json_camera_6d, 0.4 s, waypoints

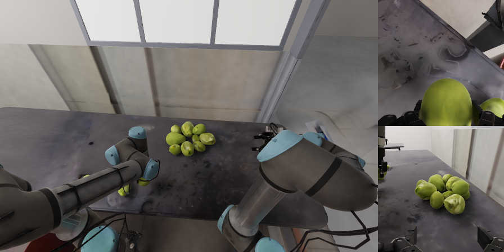R 368 97 971, -82 9 57, 38 -66 65, 87. L -248 289 928, -5 84 53, -82 27 -51, 70. Camera 949, 1 -70 -71
{"right": {"position": [0.368, 0.097, 0.971], "rotation": [-0.432, -0.746, -0.507, 0.382, -0.661, 0.646], "gripper": 0.087}, "left": {"position": [-0.248, 0.289, 0.928], "rotation": [0.572, 0.465, -0.676, -0.819, 0.270, -0.507], "gripper": 0.070}}

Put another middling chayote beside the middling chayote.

{"right": {"position": [0.368, 0.097, 0.971], "rotation": [-0.422, -0.752, -0.507, 0.388, -0.655, 0.649], "gripper": 0.087}, "left": {"position": [-0.260, 0.331, 0.942], "rotation": [0.571, 0.450, -0.686, -0.819, 0.262, -0.510], "gripper": 0.029}}
